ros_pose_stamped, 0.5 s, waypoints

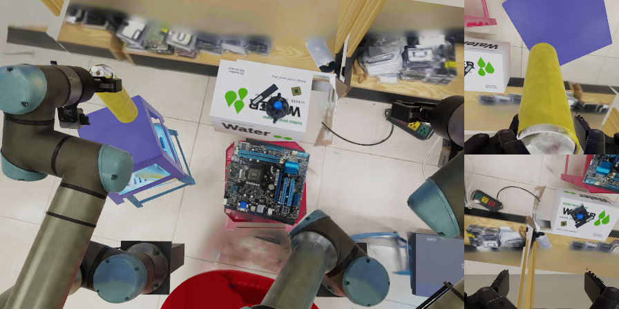R 377 -367 866, 49 0 -87, 1 100 0, 87. L 474 336 780, 44 -2 -90, 8 100 2, 64. Camera 142 -13 1524, 20 4 -98, 0 -100 -4
right_pose: {position: {x: 0.3772, y: -0.3666, z: 0.8663}, orientation: {x: 0.003, y: 0.967, z: 0.000, w: 0.255}}
right_gripper: {position: 0.0871}
left_pose: {position: {x: 0.4745, y: 0.3356, z: 0.7801}, orientation: {x: 0.041, y: 0.974, z: 0.001, w: 0.225}}
left_gripper: {position: 0.0644}

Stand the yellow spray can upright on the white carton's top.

left_pose: {position: {x: 0.4797, y: 0.3298, z: 0.7849}, orientation: {x: 0.043, y: 0.973, z: 0.000, w: 0.227}}
left_gripper: {position: 0.0241}
